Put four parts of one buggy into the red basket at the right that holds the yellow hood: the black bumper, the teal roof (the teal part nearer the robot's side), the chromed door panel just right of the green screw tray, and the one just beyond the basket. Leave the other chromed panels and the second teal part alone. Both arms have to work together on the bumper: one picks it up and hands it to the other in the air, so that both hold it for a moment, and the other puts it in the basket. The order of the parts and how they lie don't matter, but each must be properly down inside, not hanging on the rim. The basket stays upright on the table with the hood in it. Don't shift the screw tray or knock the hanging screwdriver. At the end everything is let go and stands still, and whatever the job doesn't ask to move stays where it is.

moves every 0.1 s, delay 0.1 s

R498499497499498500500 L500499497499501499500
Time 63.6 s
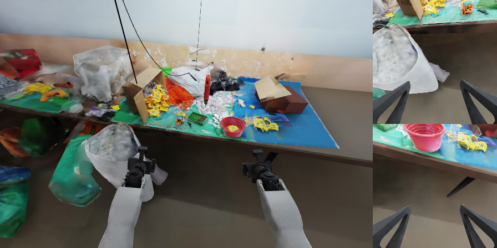C545 R586684359510562578599486498089e574654208 L437681363491558581598517498089e444654210 E500544

R496499494497496500500 L500496495
R491496487493492500500 L499494486497503499500
R488493482491489500500 L498493478495505498500
R486492478490486500500 L495491471493507497500
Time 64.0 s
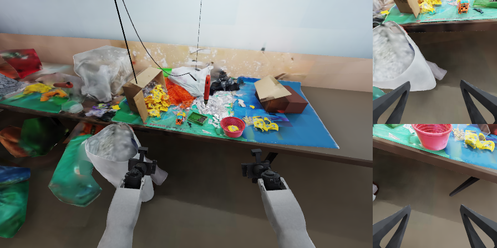C545 R582682356503566575599488507089e578654208 L439680359496562579599514494089e443654208 E500544

R487492476489485500500 L491490466492508497500
R495495484493491499500 L492492478496505499500
R496494486494492499500 L493492478496504499500
R488497478491488501500 L498492470493506496500
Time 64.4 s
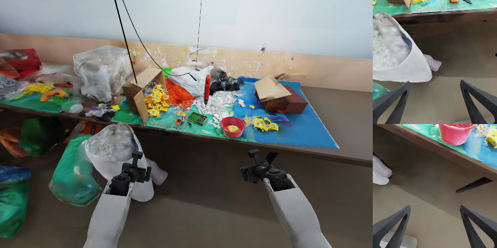C545 R576679350490574566596490526089e592651207 L437678348505569573598508485089e433652200 E500544

R491495483492491500500e602451518 L498491478495505498500
R505495489494494497500e591457520 L494493490499502501500
R499491483490490497500e601445531 L496493484496501500500
R492488476487486498500e607432541 L500491471493502498500e441475484
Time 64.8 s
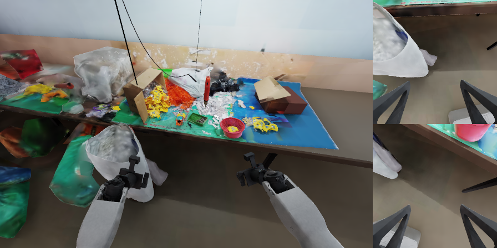C545 R570681345482578560594495534089e608645208 L437678340512573567598503479089e427650195 E500544

R493491475488487498500e596433540 L500491476495502499500e433471487
R488492467484489497500e592426547 L495493470493500502500e415459489
R485491461481491495500e587420557 L498493461491498501500e412452489
R488491463482493494500e577422557 L500494462491498501500e424455490
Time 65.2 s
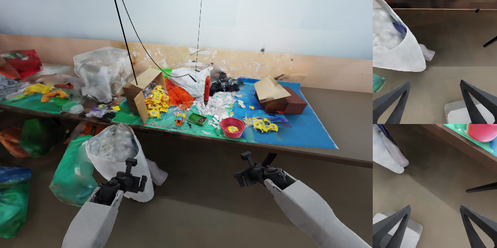C545 R564678342476581553590499543089e626635216 L436676333514577562598499480089e413644192 E500544

R486490460481498492500e563427560 L502495457490496502500e433456491
R485491457480502490500e547435561 L502495455489494503500e445460491
R482492455479505489500e532447557 L504495456490494503500e459467491
R477492452478507489500e517461554 L505495460491495502500e472475490
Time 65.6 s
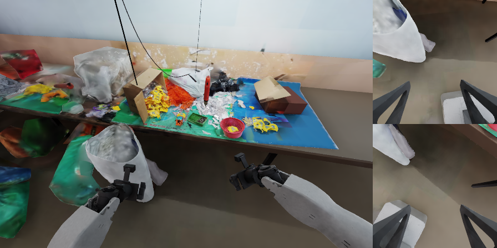C545 R557676335476588542589502546089e638623228 L437675321509583554599498487089e396634189 E500544

R473492450477508488500e509464560 L505495467493496501500
R470491451477508488500e516424594 L504495474495496501500
R478492461481506489500e515423589 L505498484497497500500e488488499
R482492460481508487500e511404604 L503498489498498500500e483485504
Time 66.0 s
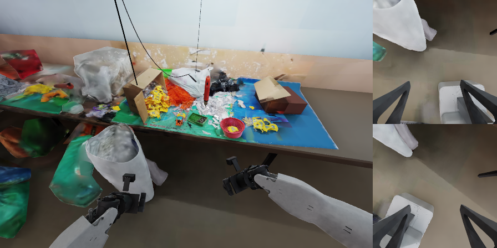C545 R548675327479593531590506543089e641616240 L439675308505589546600498494089e391628185 E500544

R485493459480509486500e506391612 L498494492498498502500
R488494457480510485500e500385616 L501495492
R492495456479511484500e495382615 L504497492499498500500e484486506
R497495458480512483500e491382612 L502498492e476479510
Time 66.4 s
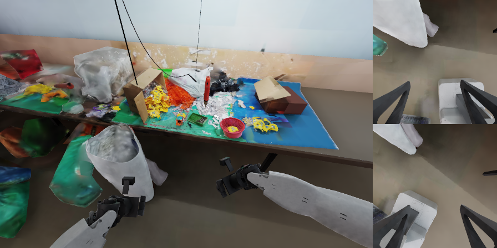C545 R540674324479594526590508543089e641609250 L439674304502590543600499497089e387625185 E500544

R503496459480512482500e488383608 L497496496499499502500
R509497463482512482500e489390597 L496495500
R513497465483512481500e486393592 L501496500e481482513
R517497467484513481500e487401583 L502496498e475476517
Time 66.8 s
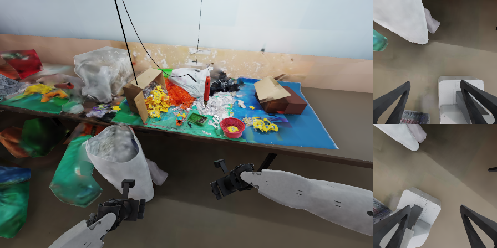C545 R535673320479595521590511542089e641603259 L439675301500592540600501498089e382621187 E500544

R520497470485513481500e488409573 L497494498500500502500e474474518
R521496473486512481500e485414565 L496494499
R522497479488511482500e483421555 L499493500e491473510
R523501486491510484500e486438545 L499493501e492481509
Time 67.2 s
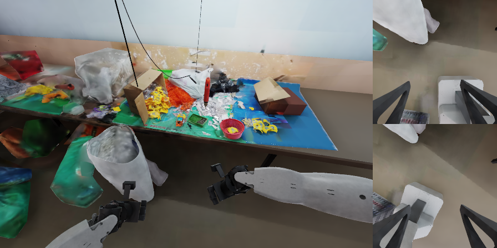C545 R532675315483598514591510539089e639594269 L440676300500591540600500498089e376615191 E500544

R522505491493508486500e489455535 L498495502
R519504496496506489500e492467525 L498495504
R513501502499504493500e495479515 L500497502
R505496507501502497500 L500497501
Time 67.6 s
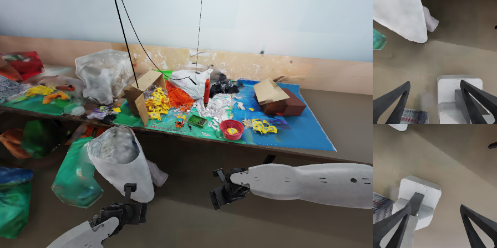C545 R536678309494600506595504532089e636584279 L440679299501592539600500498089e374613193 E500544

R501496507 L500497502
R502500502 L499498502
R502501501 L500498501
L500498501
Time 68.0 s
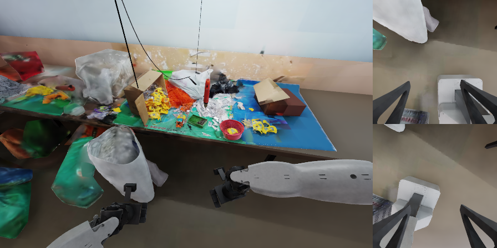C545 R537677310496600506595502531089e636581281 L440679299501592539600500498089e374613193 E500544

L500498501
L499498501
L499498501
L499498501
L499498501
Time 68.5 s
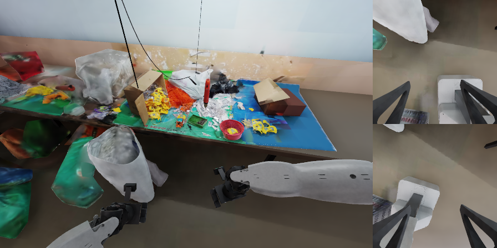C545 R538677311496600507595501531089e636581281 L440679299501592540600500498089e374613193 E500544

L499498502 B505499501
B509497501
B514496500
B517495500
B519494500
B519494500
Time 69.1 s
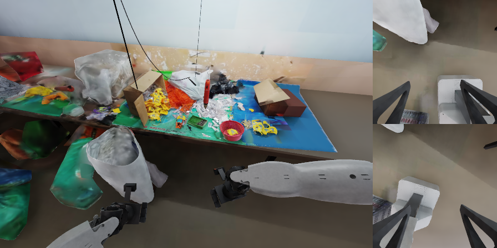C545 R538678310497600506595501531089e636581281 L440679299501592540600500498089e374613193 E500544

B519494500
B519494500
B519494500
B519494500
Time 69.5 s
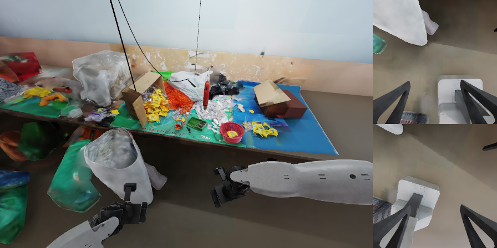C545 R538678310497600506595501531089e636581281 L440679299501592540600500498089e374613193 E500544

B519493500
B519493500
B519493500
B519494500
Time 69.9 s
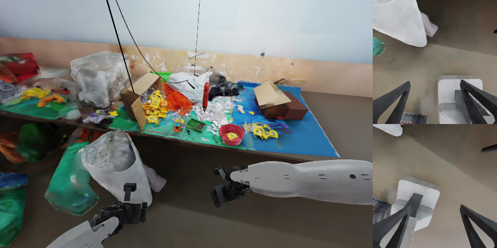C545 R538678310497600506595501531089e636581281 L440679299501592540600500498089e374613193 E500544

B519494500
B519494500
B519494500
B519493500
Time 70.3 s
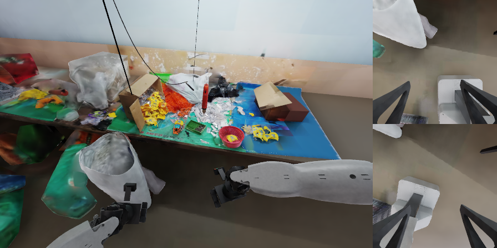C545 R538678310497600506595501531089e636581281 L440679299501592540600500498089e374613193 E500544

B519493500
B519493500
B519494500
B519494500
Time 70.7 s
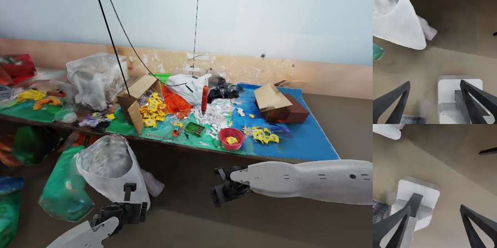C545 R538678310497600506595501531089e636581281 L440679299501592540600500498089e374613193 E500544

B519494500
B519494500
B519494500
B519494500
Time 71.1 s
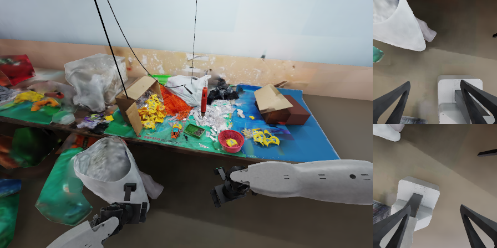C545 R538678310497600506595501531089e636581281 L440679299501592540600500498089e374613193 E500544

B519494500
B519493500
B519493500
B519493500
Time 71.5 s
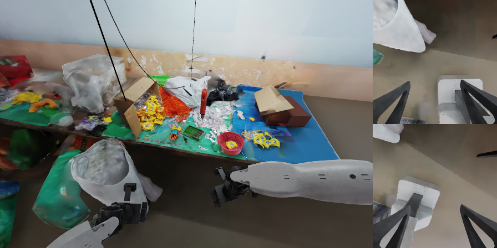C545 R538678310497600506595501531089e636581281 L440679299501592540600500498089e374613193 E500544

B519494500
B519494500
B519494500
B519494500
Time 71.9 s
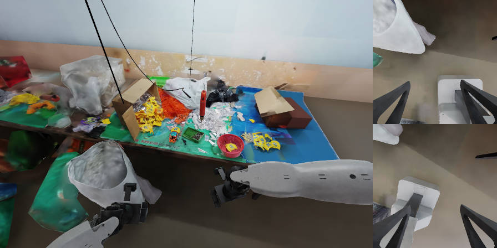C545 R538678310497600506595501531089e636581281 L440679299501592540600500498089e374613193 E500544

B519493500
B519493500
B519493500
B519494500
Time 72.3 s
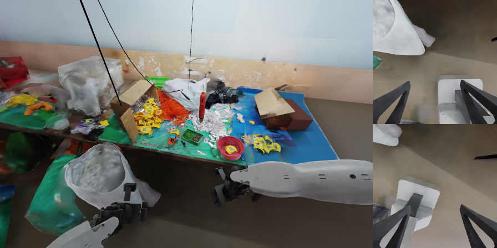C545 R538678310497600506595501531089e636581281 L440679299501592540600500498089e374613193 E500544

B519494500
B519494500
B519494500
B519494500
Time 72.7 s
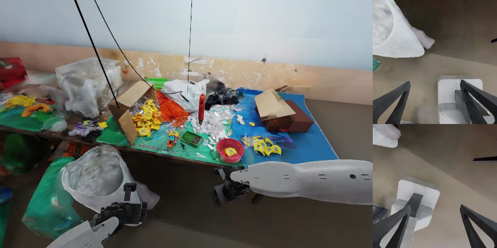C545 R538678310497600506595501531089e636581281 L440679299501592540600500498089e374613193 E500544

B519494500
B519494500
B519493500
B519493500
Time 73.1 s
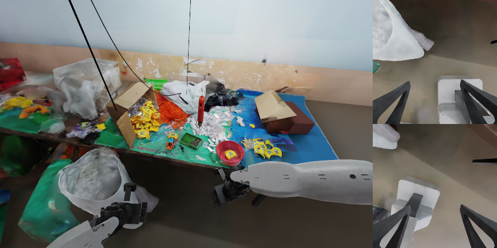C545 R538678310497600506595501531089e636581281 L440679299501592540600500498089e374613193 E500544

B519493500
B519494500
B519494500
B519494500
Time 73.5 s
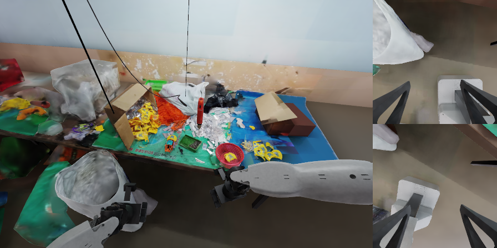C545 R538678310497600506595501531089e636581281 L440679299501592540600500498089e374613193 E500544

B519494500
B519494500
B519493500
B519493500
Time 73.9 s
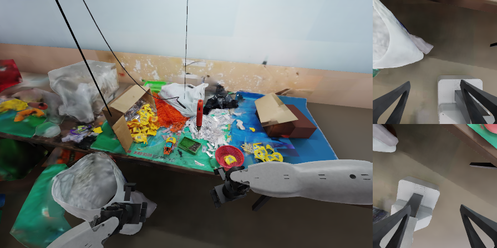C545 R538678310497600506595501531089e636581281 L440679299501592540600500498089e374613193 E500544

B519493500
B519494500
B519494500
B519494500
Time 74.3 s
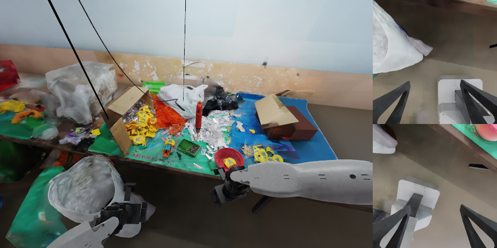C545 R538678310497600506595501531089e636581281 L440679299501592540600500498089e374613193 E500544

B519494500
B519494500
B519494500
B519493500
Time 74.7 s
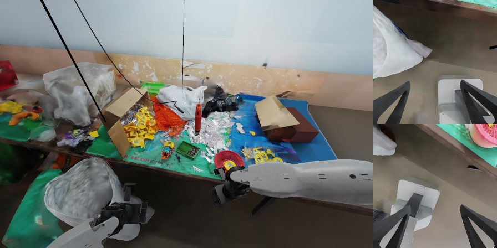C545 R538678310497600506595501531089e636581281 L440679299501592540600500498089e374613193 E500544

B519493500
B519493500
B519494500
B519494500
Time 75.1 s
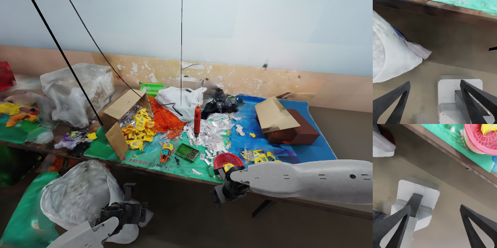C545 R538678310497600506595501531089e636581281 L440679299501592540600500498089e374613193 E500544

B519494500
B519494500
B519494500
B519494500
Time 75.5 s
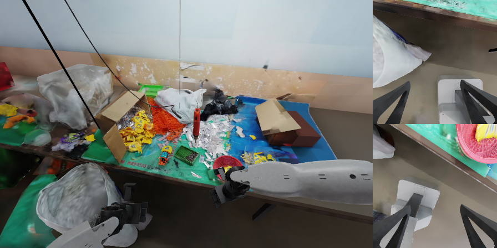C545 R538678310497600506595501531089e636581281 L440679299501592540600500498089e374613193 E500544

B519493500
B519493500
B519493500
B519494500
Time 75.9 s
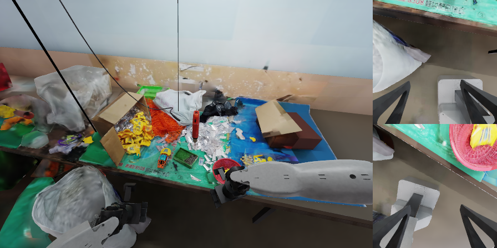C545 R538678310497600506595501531089e636581281 L440679299501592540600500498089e374613193 E500544

B519494500
B519494500
B519494500
B519494500
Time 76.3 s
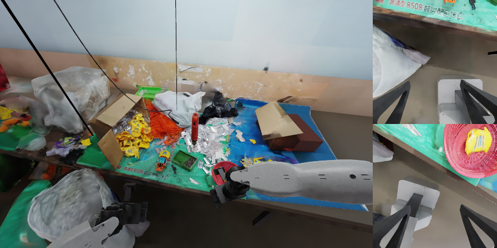C545 R538678310497600506595501531089e636581281 L440679299501592540600500498089e374613193 E500544

B519494500
B519493500
B519493500
B519493500
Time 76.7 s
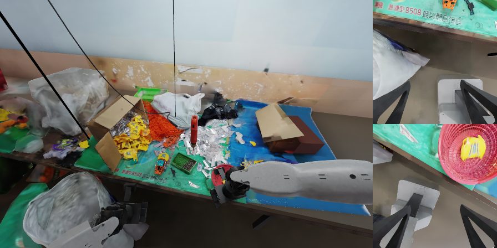C545 R538678310497600506595501531089e636581281 L440679299501592540600500498089e374613193 E500544

B519494500
B519494500
B519494500
B519494500
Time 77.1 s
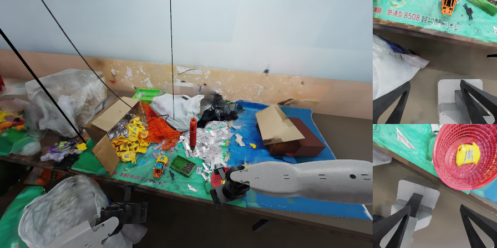C545 R538678310497600506595501531089e636581281 L440679299501592540600500498089e374613193 E500544

B519494500
B519493500
B519493500
B519493500
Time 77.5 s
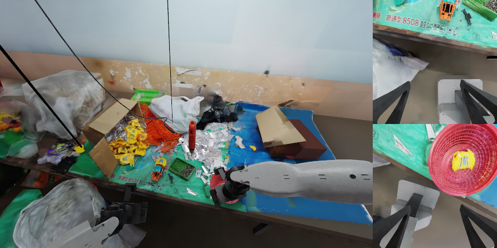C545 R538678310497600506595501531089e636581281 L440679299501592540600500498089e374613193 E500544

B519494500
B519494500
B519494500
B519494500
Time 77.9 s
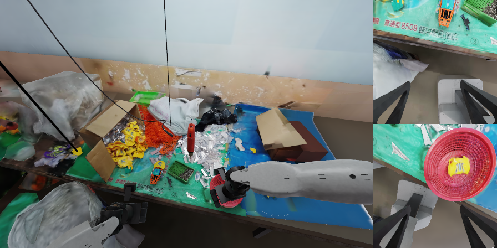C545 R538678310497600506595501531089e636581281 L440679299501592540600500498089e374613193 E500544

B519494500
B519494500
B519493500
B519493500
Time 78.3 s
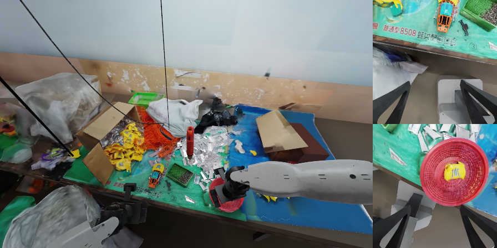C545 R538678310497600506595501531089e636581281 L440679299501592540600500498089e374613193 E500544

B519493500
B519494500
B519494500
B519494500
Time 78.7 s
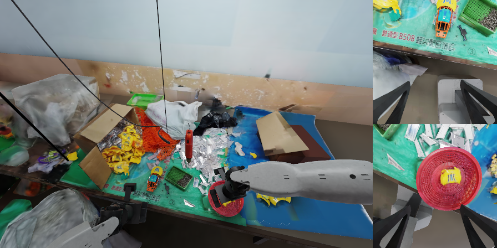C545 R538678310497600506595501531089e636581281 L440679299501592540600500498089e374613193 E500544

B519494500
B519494500
B519494500
B519493500
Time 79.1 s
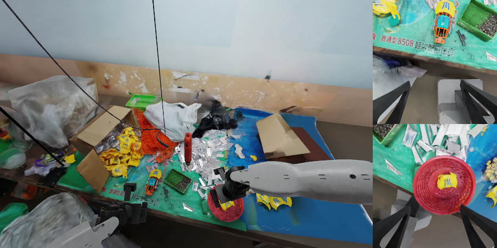C545 R538678310497600506595501531089e636581281 L440679299501592540600500498089e374613193 E500544

B519493500
B519493500
B519494500
B519494500
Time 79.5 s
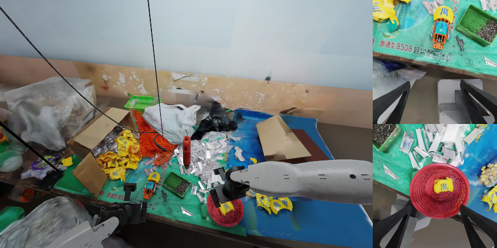C545 R538678310497600506595501531089e636581281 L440679299501592540600500498089e374613193 E500544

B519494500
B519494500
B519494500
B519493500
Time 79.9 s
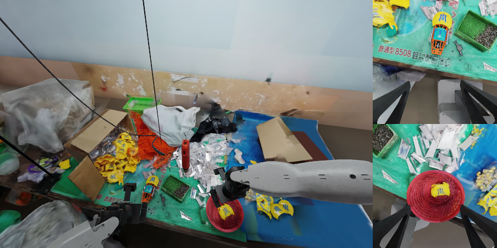C545 R538678310497600506595501531089e636581281 L440679299501592540600500498089e374613193 E500544

B519493500
B519493500
B519494500
B519494500
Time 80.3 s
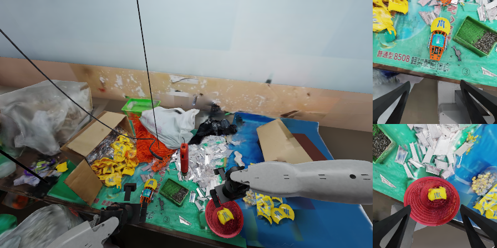C545 R538678310497600506595501531089e636581281 L440679299501592540600500498089e374613193 E500544

B519494500
B519494500
B519494500
B515495500
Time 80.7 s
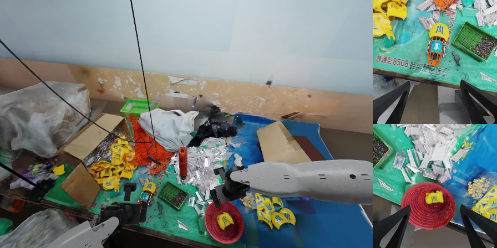C545 R538678310497600506595501531089e636581281 L440679299501592540600500498089e374613193 E500544

B510496500
B505497500
hold
hold
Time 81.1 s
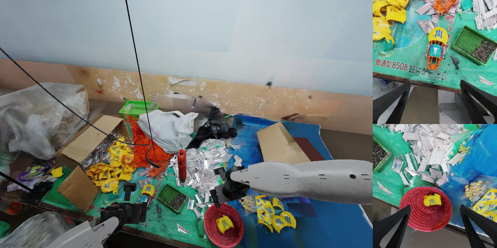C545 R538678311497600506595501531089e636581281 L440679299501592540600500498089e374613193 E500544

hold
E500599
E500599
E500553
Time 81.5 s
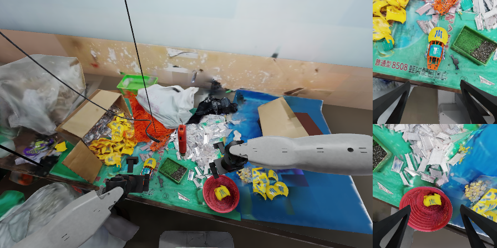C558 R537674310497600506595501531089e636577280 L440675298500592540600500499089e374609192 E500555

E500509
hold
hold
R497502502498500499489 L505503500500497500460
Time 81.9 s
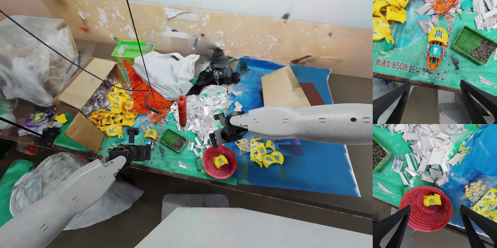C564 R537672310497600506595501531089e635576281 L440673298500592540600500499089e375608192 E500564

R495506505496501499489 L510507500500495500460
R489513511493501498495 L521514503502492499471e523526500
R485518514490502497500 L530521502503490499491e562544477
R486515513492501497500 L526517503502491499500
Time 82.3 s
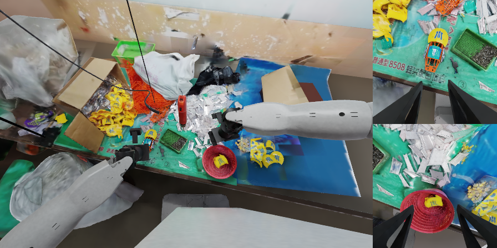C564 R535676313498600500596502529078e631577284 L444676299497591542600501506045e381614191 E500564

R488518505491501498500 L527520503502488500500e573526475
R492509499492501497500 L524520499501491499500e561511480
R492514498492501498500 L531528498501488499500e568511483
R493505500493501498500 L524523498500491499500e556501487
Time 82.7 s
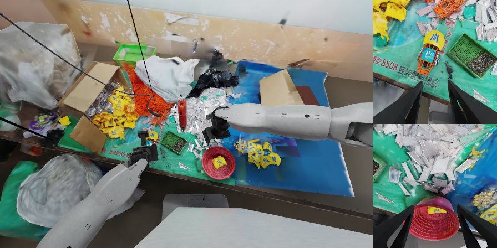C564 R531690317500600491596502527078e622589285 L448685302492589545599501515045e395626186 E500564

R490508505492502497500 L531525498501490498500e562500489
R492517498489502497500 L529526501502488499500e565498492
R494524493488502496500 L526526503502488499500e564495496
R495522489489502496500 L524526503502489499500e560491500
